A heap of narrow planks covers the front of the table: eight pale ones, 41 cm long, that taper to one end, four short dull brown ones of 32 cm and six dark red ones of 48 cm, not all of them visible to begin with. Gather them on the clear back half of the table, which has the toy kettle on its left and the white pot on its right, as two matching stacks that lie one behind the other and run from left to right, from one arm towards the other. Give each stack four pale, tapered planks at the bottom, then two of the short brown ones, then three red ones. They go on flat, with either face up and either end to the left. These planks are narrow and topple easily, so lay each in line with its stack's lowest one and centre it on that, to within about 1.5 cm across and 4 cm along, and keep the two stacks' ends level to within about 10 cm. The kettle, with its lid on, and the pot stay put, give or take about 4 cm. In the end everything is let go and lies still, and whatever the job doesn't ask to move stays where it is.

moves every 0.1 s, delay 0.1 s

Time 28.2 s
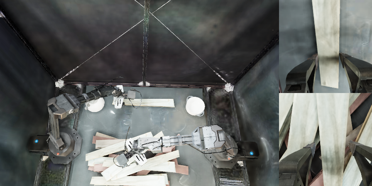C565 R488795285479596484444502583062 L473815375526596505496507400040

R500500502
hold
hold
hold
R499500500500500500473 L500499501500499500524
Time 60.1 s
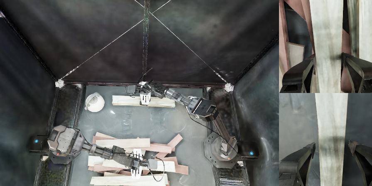C565 R502802374475597498505503600062 L499804275525597500494502400047

R522444477 L499462507
R527451471 L498466512
R527465470 L498475518499499497490
R525474469 L495482521
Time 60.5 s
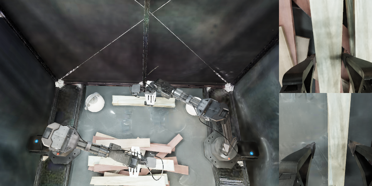C565 R511787366475597499506503600062 L497794278525597500493502400047

R518482477 L494490517
R518483477 L493493518
R522484474 L491496520
R525482470 L490495523
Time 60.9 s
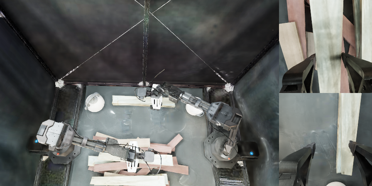C565 R518781357475597499506503600062 L494791284526597500493502400047

R518486476 L493496518
R519487476 L493497518
R522488473 L491499519
R524486469 L490499522
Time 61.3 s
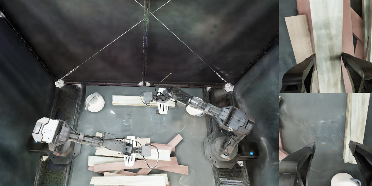C565 R526776349474597499506503600062 L490790290526597500493502400047

R518489475 L493499519
R518491474 L494500519
R520492470 L494501520
R522490465 L494501524
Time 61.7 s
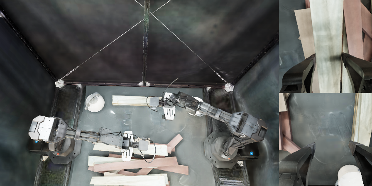C565 R533772340473596500506502600062 L488790297526597500493501400047

R517493473 L496500519499498500490
R515495472 L497501520
R516496468 L498500522
R516495462 L498501525
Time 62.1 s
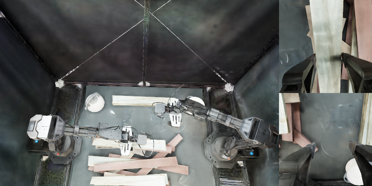C565 R538769331473596500506502600062 L486790303526597499493501400047

R512497470 L498501520
R508499469 L501501519
R507502465 L503501521
R505502458 L505502525
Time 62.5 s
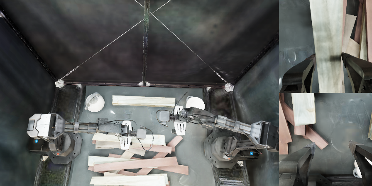C565 R541766320473596500507502600062 L486790310526597499494501400047

R504503468500498498500 L506501520
R497505470500498498500 L510501520
R492508468 L513502521
R488509462 L514503524500498500490
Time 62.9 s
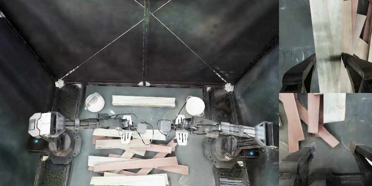C565 R541766308472596499506503600062 L487789317526597499494501400047

R490509470 L512503519
R485510474 L513502518
R479510473 L516503518
R473510468 L518503522
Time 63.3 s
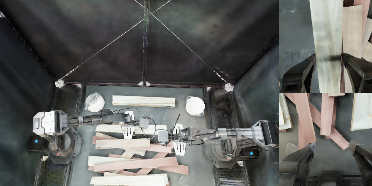C565 R538768297474597499506503600062 L490789323526597500495501400047

R478508475 L514503518
R476509477 L515503518
R472510476 L517503518
R468512472 L519504521
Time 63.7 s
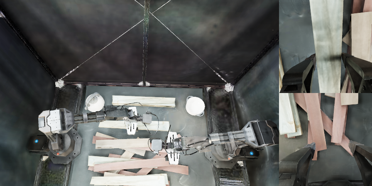C565 R530771288474597498506503600062 L494790329526597500495501400047

R475509478 L515504517
R474509479 L514505518
R470511478 L517507518
R466512474 L518509520
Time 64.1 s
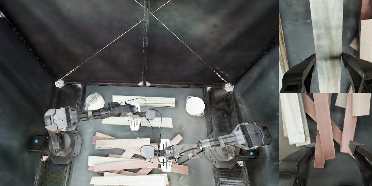C565 R521774280475597498506503600062 L499791334525597500495501400047

R474510479 L515507517
R473509480 L513511516
R470511479 L513514515
R465512475 L514517517
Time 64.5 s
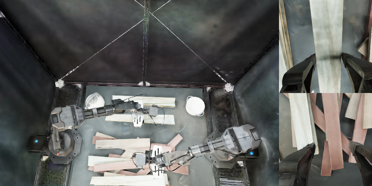C565 R512777273475597498505503600062 L502794339525597500495501400047

R474510480 L513513514
R474509480 L510515510
R470510479501499500500 L508518506
R468511476 L507520505
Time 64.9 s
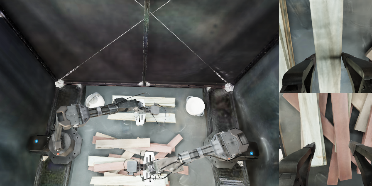C565 R502781266475597498505503600062 L505799343525597500495501400047

R475509480 L504518504
R478507482 L502517503
R480506484 L500515502
R482505485 L500514501
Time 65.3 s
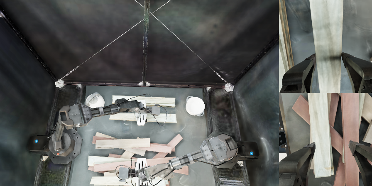C565 R493784260475597498504503600062 L507803344526596500495501400047

R484504488 L499513502
R487503490 L499512501
R489502491 L498511502
R491501492 L499510501
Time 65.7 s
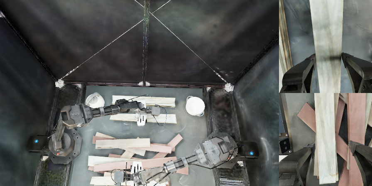C565 R488786256476597498504503600062 L507805343527596500495501400047

R491500493 L499510501
R492501492 L499510501
R492501492 L499509501
R494500494 L499508502
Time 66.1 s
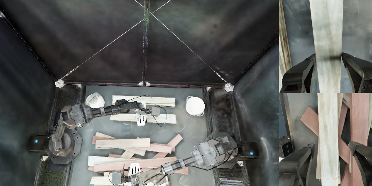C565 R486787254476597498504503600062 L507806344527596500495501400047

R496499495 L499507501
R497498497 L499508501
R498498498 L499507501
R499498498 L499505501
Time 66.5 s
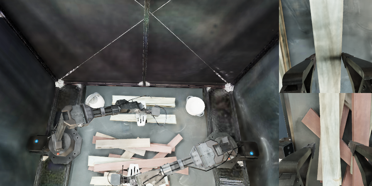C565 R485787254476597498504503600062 L507807344526596500495501400047

R499498497 L499503501
R499498497 L499502501
R499499498
hold
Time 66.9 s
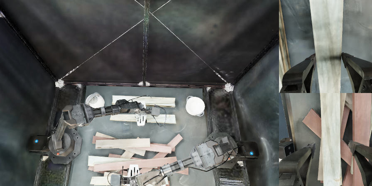C565 R485787253475597499504502600062 L506808344526597500495501400047

hold
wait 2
R500512502 L502506499
R499522503 L503511499
R500524504 L502512499
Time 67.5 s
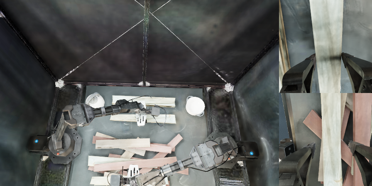C565 R484789253474597499504502600062 L507810344526597500496501400047

R502524504 L502510498500499501490
R502521504 L501509497
R501519504 L501508498
R502517503 L501506498
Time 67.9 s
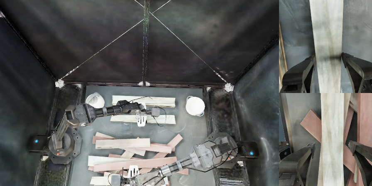C565 R484795253474597499504502600062 L507813344525597500496501400047

R502514504 L501505498
R502513504 L501505498
R502512504 L501505498
R502512504 L501505497
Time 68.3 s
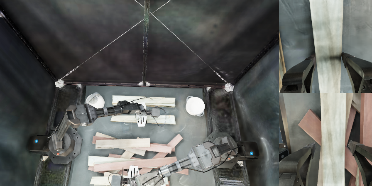C565 R484798253474597498503502600062 L507815344525597500497501400047

R503512504 L500504498
R502509504 L500503497
R502506504 L501501498
R502504504 L501501497
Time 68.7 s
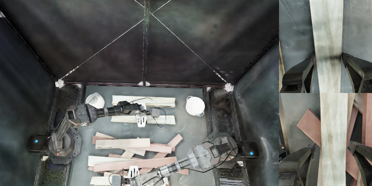C565 R484801253474597499504502600062 L507816344525597500497501400047

R502504504 L501500498
R502504504 L501499498
R502504504 L500500497
R502503504 L500500497
R501502503 L501500497
R500500502
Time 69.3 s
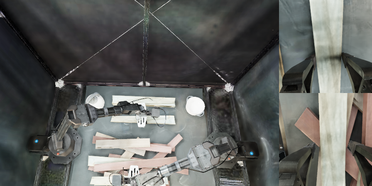C565 R485802254475597499504502600062 L507816344525597500497501400047

hold
hold
hold
hold
R500499500500500500473 L500500500500500500517
